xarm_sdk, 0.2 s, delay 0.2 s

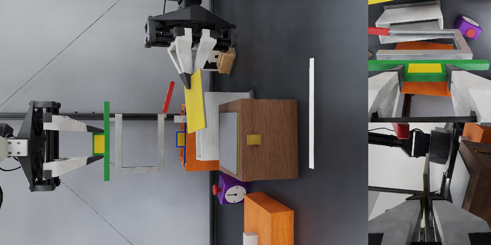R 104 -55 143, 0 100 -3, 14 -3 -99, 4. L 168 52 303, 2 0 -100, 0 100 0, 40. Camera -297 11 227, 98 1 -17, -17 0 -98
right.set_servo_cartesian([103.9, -54.7, 142.9, -91.6, -8.1, 0.4])
right.set_gripper_position(55)
left.set_servo_cartesian([167.8, 51.7, 302.6, 179.7, 1.4, 179.9])
left.set_gripper_position(559)

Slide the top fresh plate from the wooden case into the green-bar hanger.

right.set_servo_cartesian([119.2, -104.8, 187.9, -89.2, -27.0, -2.0])
right.set_gripper_position(0)
left.set_servo_cartesian([168.0, 51.7, 302.8, 179.8, 1.5, 180.0])
left.set_gripper_position(0)
